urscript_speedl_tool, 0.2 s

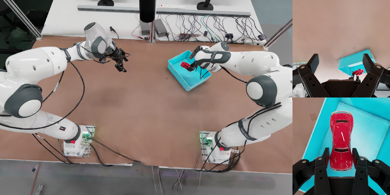R 371 974 699, -31 93 22, 60 1 80, 47. L -131 828 602, 43 90 -3, 5 1 100, 88. Camera 1127, 1 92 40, 100 -1 0

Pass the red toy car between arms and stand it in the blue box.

speedl(in_tool([-0.085, 0.030, 0.162, 0.00, -0.02, 0.00]), a=5) # right
rq_move(238) # right
speedl(in_tool([0.002, 0.000, 0.000, 0.00, 0.00, 0.00]), a=5) # left
rq_move(0) # left
